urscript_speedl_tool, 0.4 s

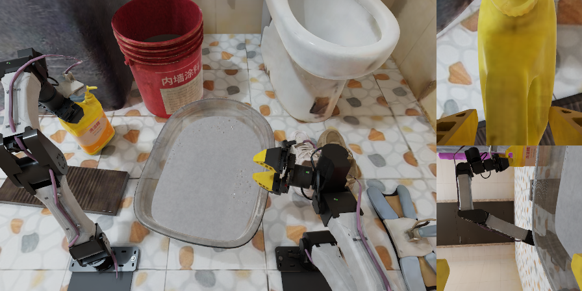R 99 598 333, -97 8 25, 9 100 3, 94. L -494 648 568, -4 96 27, 88 16 -45, 57. Camera 856, 0 83 56, 100 1 0

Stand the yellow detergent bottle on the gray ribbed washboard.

speedl(in_tool([0.000, 0.000, 0.000, 0.00, 0.00, 0.00]), a=5) # right
rq_move(0) # right
speedl(in_tool([0.000, 0.001, 0.001, 0.01, 0.00, 0.00]), a=5) # left
rq_move(217) # left
